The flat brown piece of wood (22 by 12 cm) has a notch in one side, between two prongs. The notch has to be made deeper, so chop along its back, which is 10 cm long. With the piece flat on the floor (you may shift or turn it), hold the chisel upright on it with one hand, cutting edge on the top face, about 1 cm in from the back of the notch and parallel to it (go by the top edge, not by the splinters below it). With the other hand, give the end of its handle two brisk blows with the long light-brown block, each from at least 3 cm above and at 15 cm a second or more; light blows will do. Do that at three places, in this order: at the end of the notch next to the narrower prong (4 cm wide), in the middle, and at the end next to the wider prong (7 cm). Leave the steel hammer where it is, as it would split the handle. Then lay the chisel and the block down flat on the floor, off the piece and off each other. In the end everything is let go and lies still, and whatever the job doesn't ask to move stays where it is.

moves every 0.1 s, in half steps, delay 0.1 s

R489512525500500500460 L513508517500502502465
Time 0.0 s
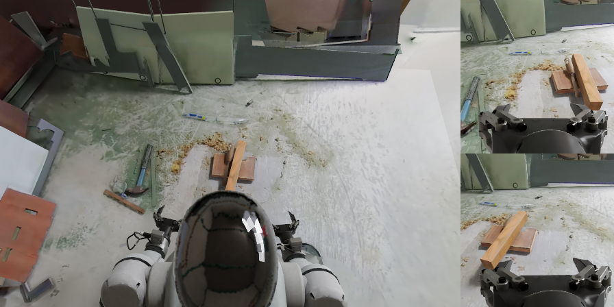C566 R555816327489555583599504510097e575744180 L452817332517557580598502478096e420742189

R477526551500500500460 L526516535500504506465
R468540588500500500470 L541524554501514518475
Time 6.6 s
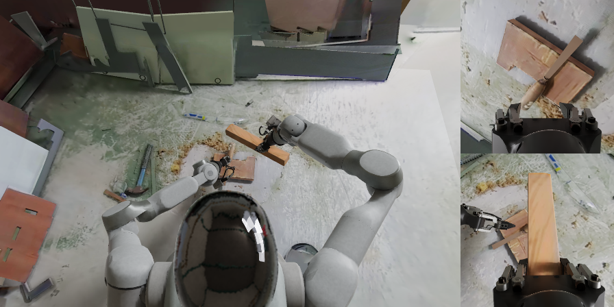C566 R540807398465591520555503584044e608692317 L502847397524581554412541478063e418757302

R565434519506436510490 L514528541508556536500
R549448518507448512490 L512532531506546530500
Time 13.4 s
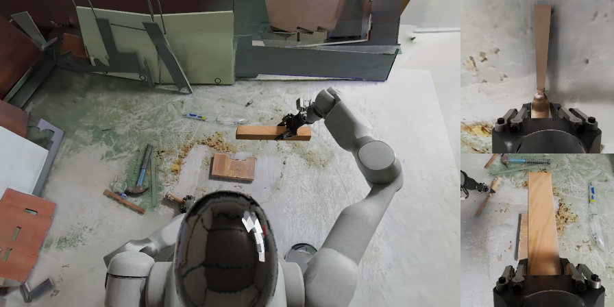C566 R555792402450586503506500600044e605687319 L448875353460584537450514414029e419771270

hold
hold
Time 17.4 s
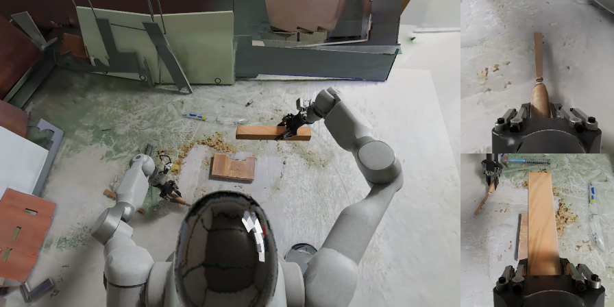C566 R555792402450586503506500600044e605687319 L448867355540589479450501413031e409759292

L580410546544522498490e438480461
L583420550552528499490e444478467
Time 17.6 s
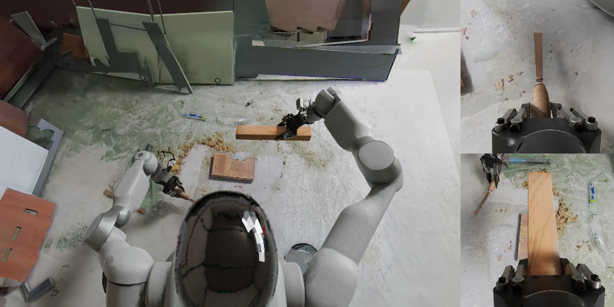C566 R555792402450586503506500600044e605687319 L454860359540591486447511416031e405758289

L580430540550532503490
L590432539550530503490
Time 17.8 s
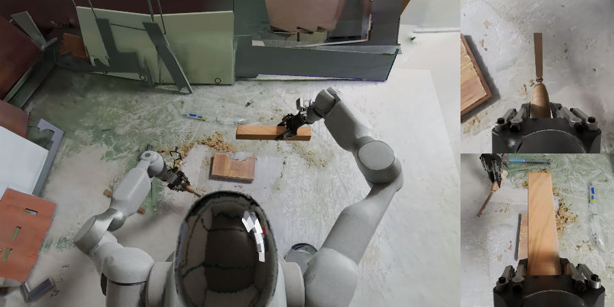C566 R555792402450586503506500600044e605687319 L463852366537593503436528428031e400756285

L590434543550528507490
L590438543549528510490
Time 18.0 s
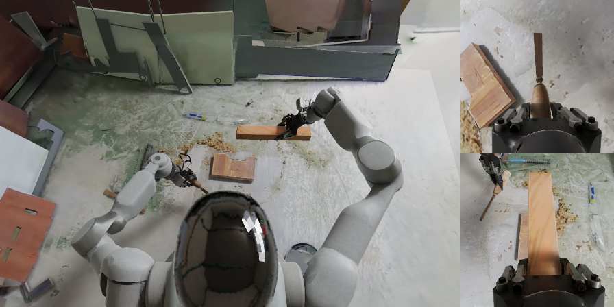C566 R555792402450586503506500600044e605687319 L469847370536593513431536437031e399756284

L596440545545526512490
L599442549545526514490
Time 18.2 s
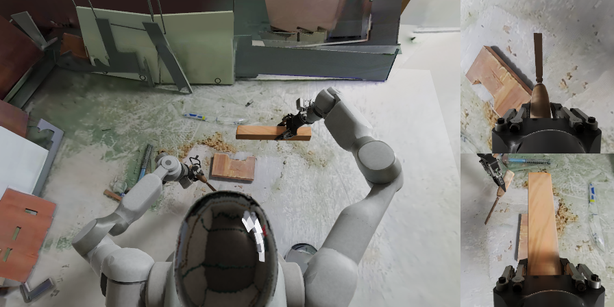C566 R555792402450586503506500600044e605687319 L477842375533591525423541451031e400757284

L601442553547526516490
L597448551545524520490
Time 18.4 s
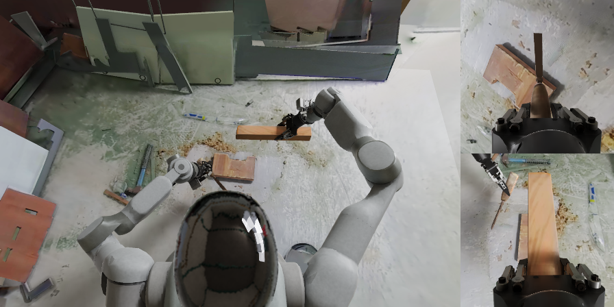C566 R555792402450586503506500600044e605687319 L488835382529587541415543469031e404758287

L599454547543524524490
L595456549545524526490
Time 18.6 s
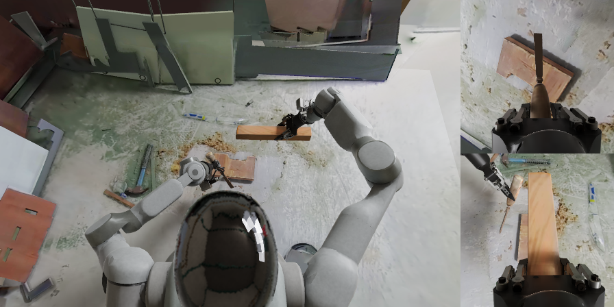C566 R555792402450586503506500600044e605687319 L498830388525581552409539484031e409759291

L589466548544522530490
L584474546544518534490
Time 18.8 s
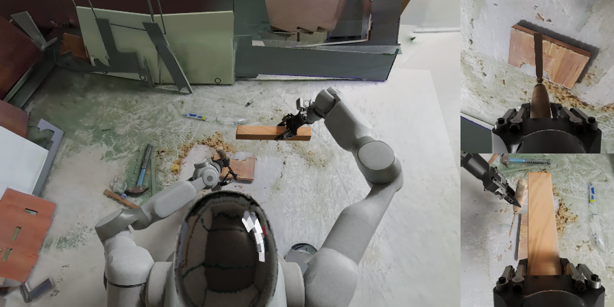C566 R555792402450586503506500600044e605687319 L507826393522574564405530497031e416760295

L583482548542516538490
L578490546540516540490
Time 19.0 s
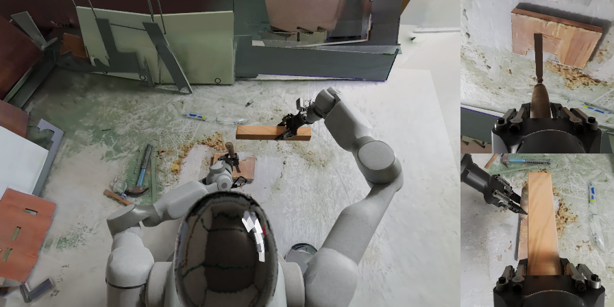C566 R555792402450586503506500600044e605687319 L514824397518568571402520505031e422761299

L566508545529510529490
L554524537517504519490
